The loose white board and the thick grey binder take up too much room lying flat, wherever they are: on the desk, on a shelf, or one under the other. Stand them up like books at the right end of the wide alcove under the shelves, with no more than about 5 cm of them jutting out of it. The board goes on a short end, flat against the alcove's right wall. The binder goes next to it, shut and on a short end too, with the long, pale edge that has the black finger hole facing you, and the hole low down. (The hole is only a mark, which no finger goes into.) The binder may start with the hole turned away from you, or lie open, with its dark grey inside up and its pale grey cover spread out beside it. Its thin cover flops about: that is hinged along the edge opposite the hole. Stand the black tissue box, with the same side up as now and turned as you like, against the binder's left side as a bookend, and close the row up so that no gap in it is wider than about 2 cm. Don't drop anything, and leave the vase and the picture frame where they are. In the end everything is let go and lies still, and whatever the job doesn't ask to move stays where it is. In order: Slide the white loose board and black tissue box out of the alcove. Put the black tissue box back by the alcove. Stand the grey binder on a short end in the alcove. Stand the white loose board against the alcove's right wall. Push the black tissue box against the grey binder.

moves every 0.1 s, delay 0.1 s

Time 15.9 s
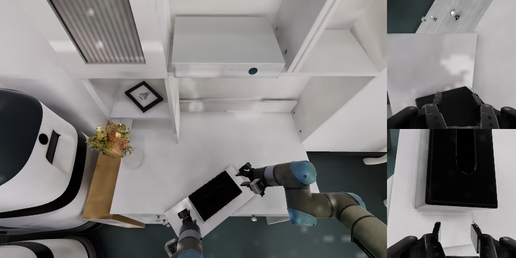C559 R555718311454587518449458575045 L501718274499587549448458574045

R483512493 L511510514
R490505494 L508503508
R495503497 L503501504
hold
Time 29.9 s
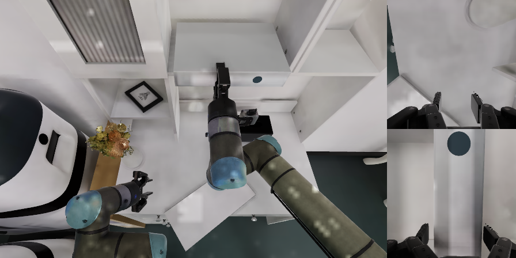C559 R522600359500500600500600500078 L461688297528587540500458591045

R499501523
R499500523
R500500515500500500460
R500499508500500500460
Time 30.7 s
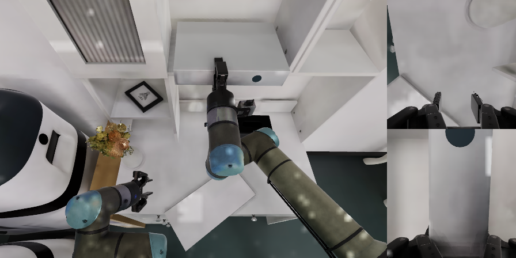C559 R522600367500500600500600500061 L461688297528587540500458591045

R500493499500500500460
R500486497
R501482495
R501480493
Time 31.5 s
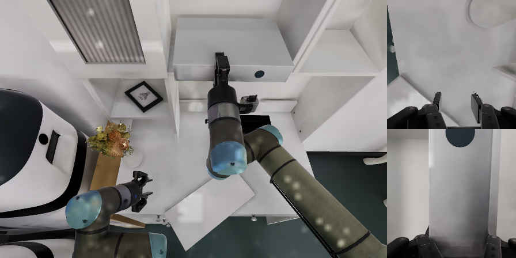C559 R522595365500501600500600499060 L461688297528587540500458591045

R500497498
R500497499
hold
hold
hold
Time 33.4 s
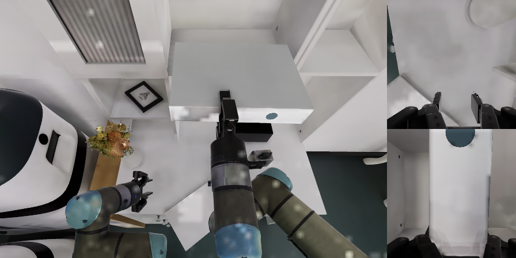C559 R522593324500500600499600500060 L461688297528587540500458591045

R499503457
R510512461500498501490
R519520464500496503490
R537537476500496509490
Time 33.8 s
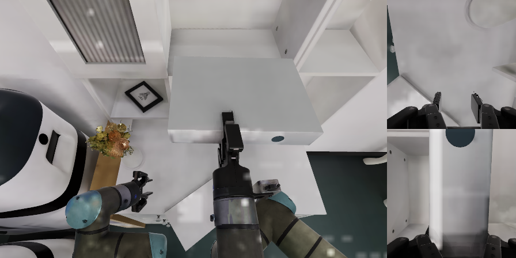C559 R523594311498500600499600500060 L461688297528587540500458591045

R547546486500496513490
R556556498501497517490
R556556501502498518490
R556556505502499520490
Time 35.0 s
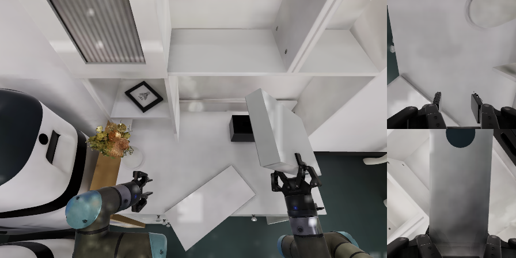C559 R583645311495489599431572504060 L461688297528587540500458591045

R563549510496501531490
R561548510496501534490
R561548510495500535490
R552544509496499533490
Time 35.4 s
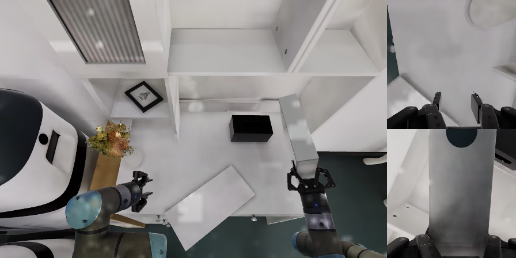C559 R606661315499492600408540503060 L461688297528587540500458591045

R545540509496499530490
R530529506497499523490
R524521506498499518490
R511511502499499509490
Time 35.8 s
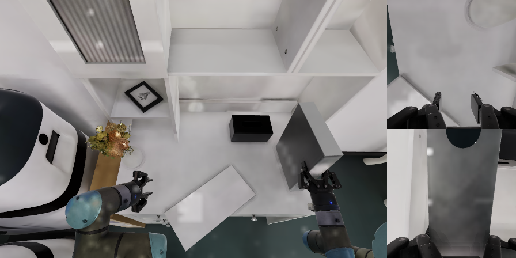C559 R621675318500496600400504500060 L461688297528587540500458591045

R506506501499500504490
hold
hold
R499502499
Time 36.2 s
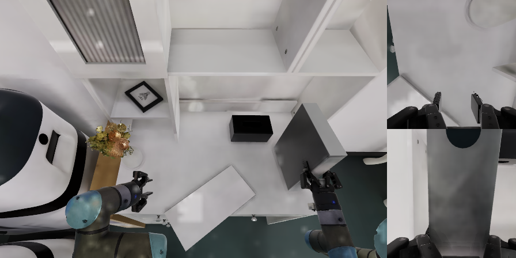C559 R623676319500496600400500500060 L461688297528587540500458591045

R499502499
R499502499
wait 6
R500500510501500500490
R500499519
R501498534503500499490
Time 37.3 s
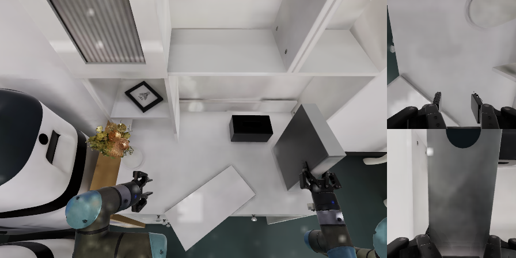C559 R622676320500496600400500500060 L461688297528587540500458591045

R501497540504500499490
R500497548504500499490
R500498549
R500499550502500500490
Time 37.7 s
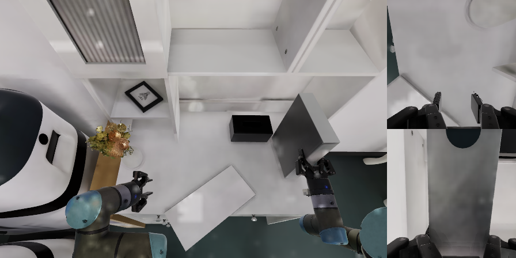C559 R622676337500493600400501500060 L461688297528587540500458591045

R501500550
R500500550
R500500550
R500501549
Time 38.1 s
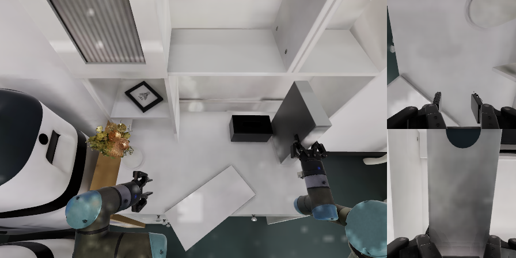C559 R622677352500492600400501500060 L461688297528587540500458591045

R500501550
R500503543
R500505536
R501510524
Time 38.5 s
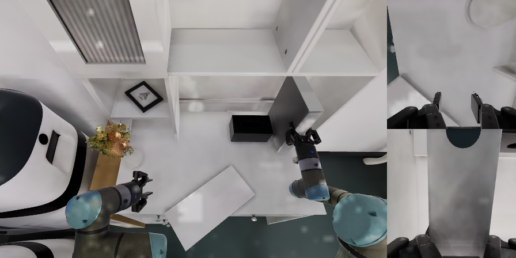C559 R622679370500492600400501500060 L461688297528587540500458591045

R501512518
R501512507
R500510501
R500509495
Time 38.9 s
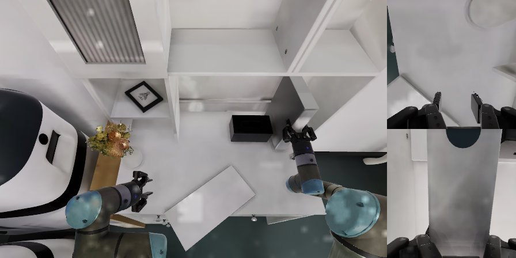C559 R622683373500492600400501500060 L461688297528587540500458591045

R500510493
R501507495
R501503498
hold
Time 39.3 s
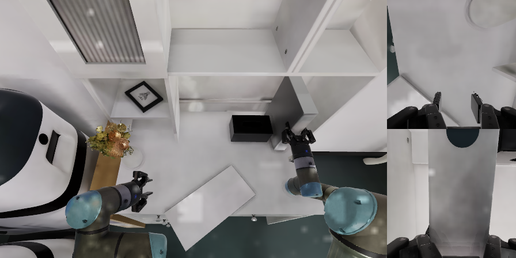C559 R622685371500491600400501500060 L461688297528587540500458591045

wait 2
R501502500
R501503500
R501503500
R500503500
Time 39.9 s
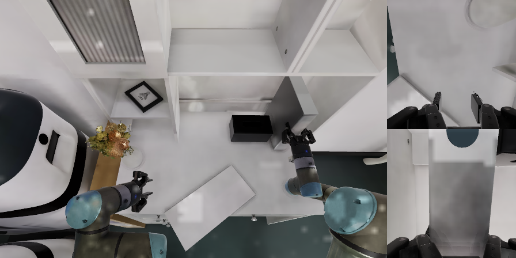C559 R623686371500491600400501500060 L461688297528587540500458591045

R500502500
R500503500
R500503501
R500500500
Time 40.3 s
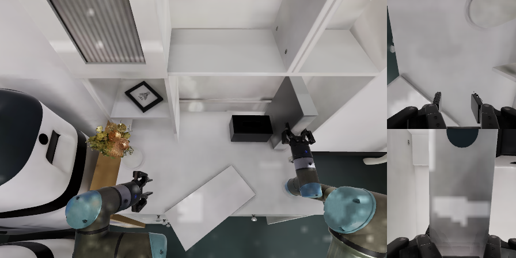C559 R622687371500491600400501500060 L461688297528587540500458591045

hold
R500499500
hold
hold
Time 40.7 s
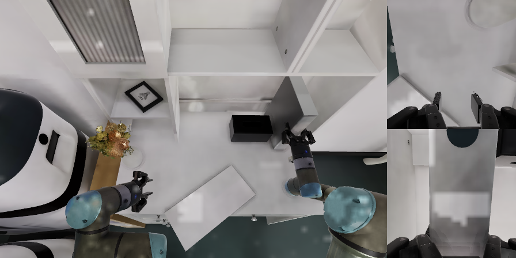C559 R623687371500491600400501500060 L461688297528587540500458591045

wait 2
R500499500501500500520
R500499500501500500520
R500499499501500500520
R500500500500500500514
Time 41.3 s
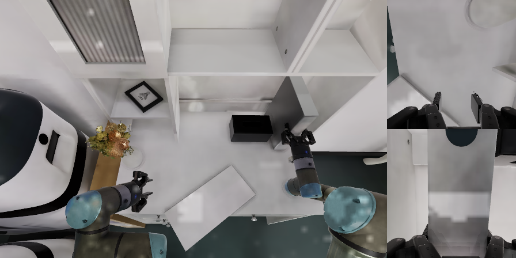C559 R622686371500491600400501500072 L461688297528587540500458591045

R500498489
R500496477
R500494464
R500493460
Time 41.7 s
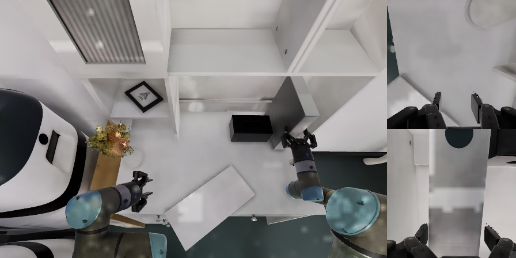C559 R622686366500491600400501500080 L461688297528587540500458591045

R499493457
R498493456499500501500
R484500450497498508489
R471507445496496514489
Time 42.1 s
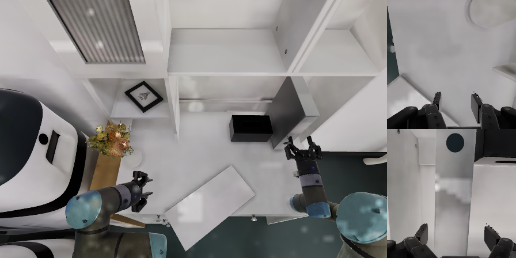C559 R622684351500492600400500500080 L461688297528587540500458591045

R457517442495494520482
R453521443496494522492
R449524445496494524486
R449527446495494524493
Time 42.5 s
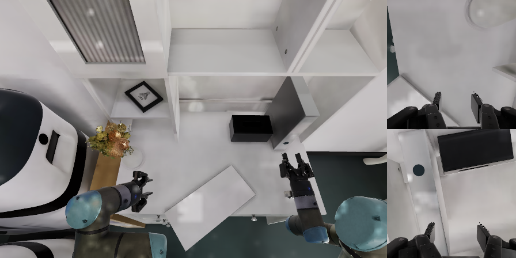C559 R605690328494497600404471493061 L461688297528587540500458591045

R448528447495493524488
R448529447494493524494
R448529448494493524491
R448530448493492523500
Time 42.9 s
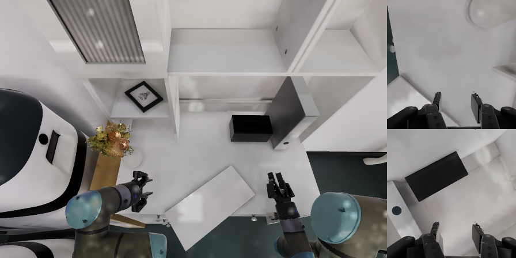C559 R588699311487500599416447489049 L461688297528587540500458591045

R448530448493491523500
R447530448493491523500
R447530448492491523500
R447531448492490523500
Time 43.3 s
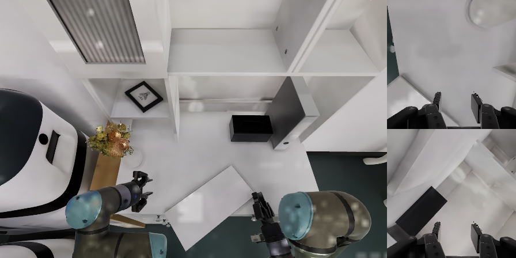C559 R566711291474503597440421486046 L461688297528587540500458591045

R447532449491489523500
R447532450491489523500
R446532454491488523500
R445533456491488523500
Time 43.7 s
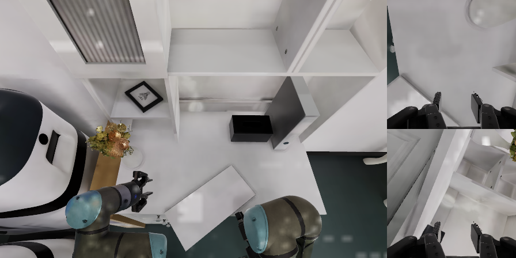C559 R547723272460504592467406490046 L461688297528587540500458591045

R445533460491488523500
R446532462491488522500
R459525472493490517500
R469519479495493512500
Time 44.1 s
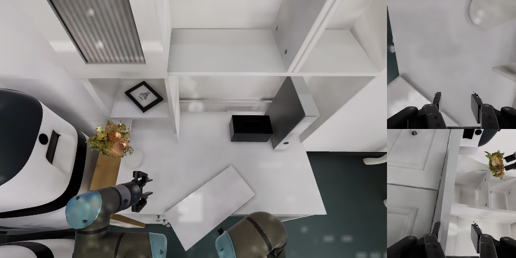C559 R528734259446501584495400498046 L461688297528587540500458591045

R486509490498497506500
R493505495499499503500
hold
hold
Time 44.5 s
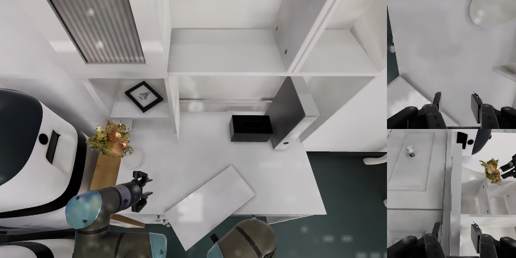C559 R524736256444500583500400500046 L461688297528587540500458591045

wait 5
R494499509
R488499518500499500500
R481498527
R480498530
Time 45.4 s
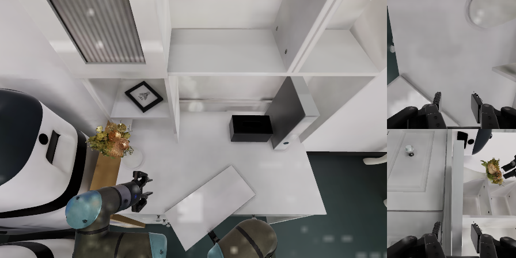C559 R521737261443500582500400500046 L461688297528587540500458591045

R480498529
R482498527
R485499522
R487498519
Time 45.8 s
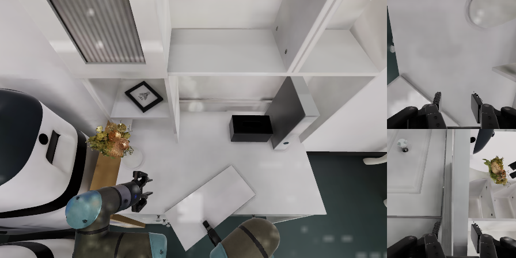C559 R514736271443500582500400500046 L461688297528587540500458591045

R493498511500500500460
R497498505500500500460
R500498501500500500460
R500498500500500500470
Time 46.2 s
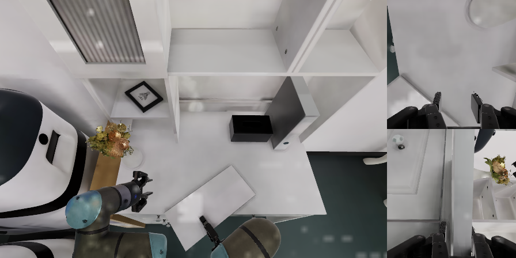C559 R512736273443500582500400500016 L461688297528587540500458591045

R500499501500500500484
R500499500500500500484
R500499500500500500484
hold
R500491500
R500483500
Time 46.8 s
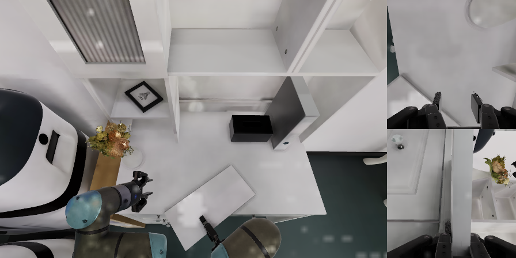C559 R512736274443500582500400500016 L461688297528587540500458591045

R501479500
R501481499
R501489499
R500495499
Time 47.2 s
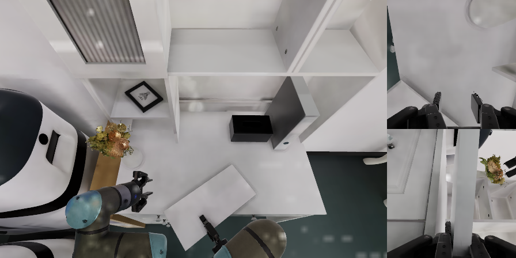C559 R512729274443500582500400500016 L461688297528587540500458591045

hold
hold
R508494503500501501490
R515488506500502503490
R529476512500505506490
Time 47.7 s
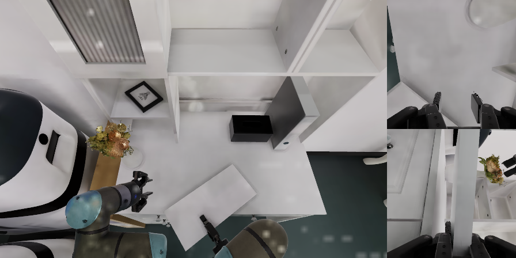C559 R515727275444499583501400500016 L461688297528587540500458591045

R536470515501506509490
R550462520500508512490
R555459523500509514490
R561457524499510516490
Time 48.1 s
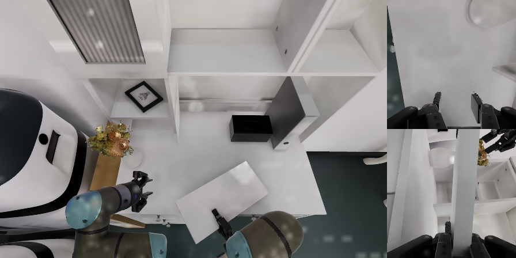C559 R528717280451493587513401500016 L461688297528587540500458591045

R560457524500510517490
R562458524499510518490
R562458524499510518490
R563459523498509518490
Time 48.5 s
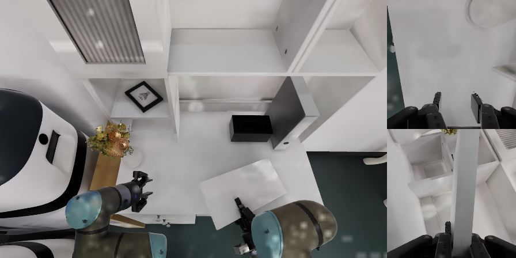C559 R553700290467485593536407497016 L461688297528587540500458591045

R563459522498509518490
R563460522498509519490
R564461522498509519490
R564462522498508520490
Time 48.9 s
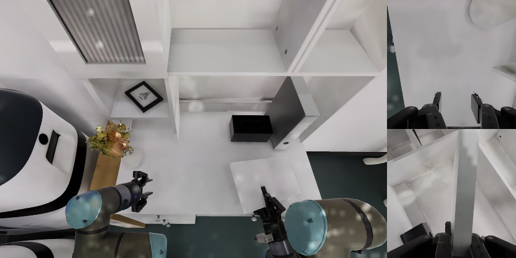C559 R573687297480481596554416495016 L461688297528587540500458591045

R565462521498508520490
R565464521498507521490
R567465521497507521490
R567468522497505522490
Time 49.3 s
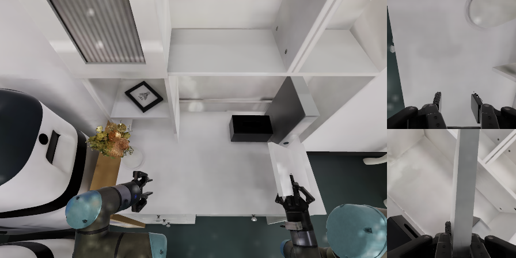C559 R600672306496481598575435490016 L461688297528587540500458591045

R567469523497505523490
R567473527496503525490
R567473531496503526490
R564478538496499527490
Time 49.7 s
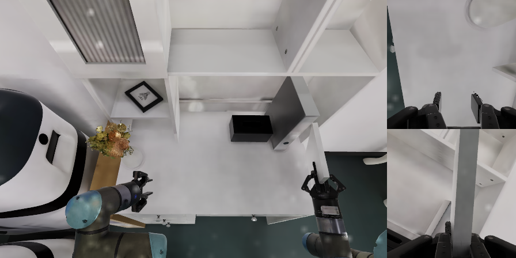C559 R624662315506487599591461489016 L461688297528587540500458591045

R559482544496497528490
R547489547496494525490
R535493545496494521490
R522497535498494514490
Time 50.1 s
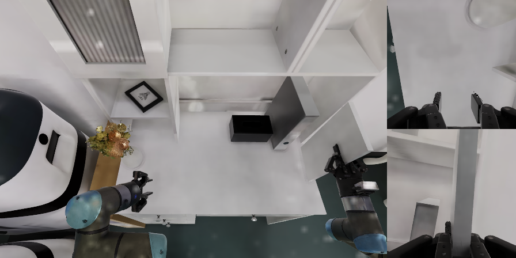C559 R642658331503494600600491496016 L461688297528587540500458591045

R517498528498495510490
R509499514499497504490
R505498507
hold
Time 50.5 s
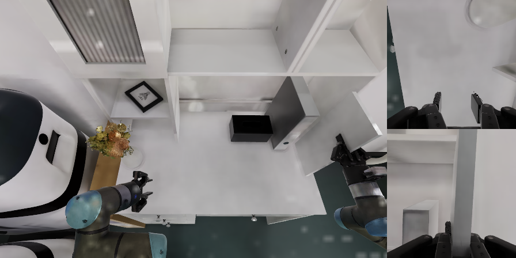C559 R646658337499497600600500501016 L461688297528587540500458591045

hold
hold
hold
hold
